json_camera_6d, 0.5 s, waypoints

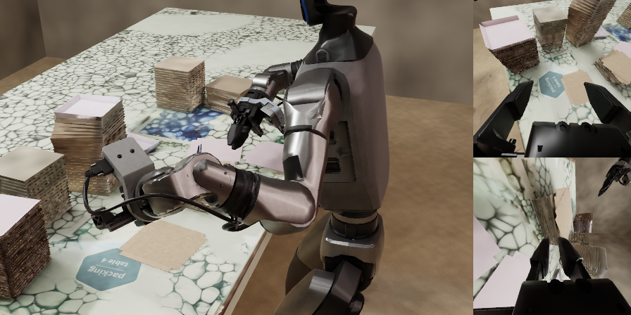R -8 -29 1244, -39 79 -47, -40 -60 -69, 14. L -169 75 869, -53 20 83, 74 -36 56, 82. Camera 620, 0 -88 -47
{"right": {"position": [-0.008, -0.029, 1.244], "rotation": [0.830, 0.075, -0.553, -0.404, -0.604, -0.687], "gripper": 0.014}, "left": {"position": [-0.169, 0.075, 0.869], "rotation": [-0.412, -0.910, -0.037, 0.745, -0.359, 0.562], "gripper": 0.082}}

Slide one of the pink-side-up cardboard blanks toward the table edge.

{"right": {"position": [0.000, -0.052, 1.267], "rotation": [0.035, -0.393, -0.919, -0.709, -0.657, 0.254], "gripper": 0.015}, "left": {"position": [-0.169, 0.075, 0.869], "rotation": [-0.411, -0.911, -0.037, 0.745, -0.359, 0.562], "gripper": 0.082}}
